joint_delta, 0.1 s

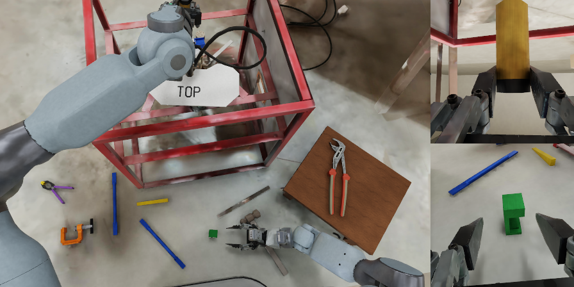R joints -63 35 -32 74 23 40 -29, 194 -139 85, 17 89 -42, 98 -20 -1, 57. L joints -45 -74 61 -76 50 -27 58, 737 -63 724, 84 -19 -50, 22 98 0, 31. Camera 170 -26 1297, 32 -9 -94, -14 -99 5

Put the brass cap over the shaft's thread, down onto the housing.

R500500500500500500500499 L517507509484513518497469
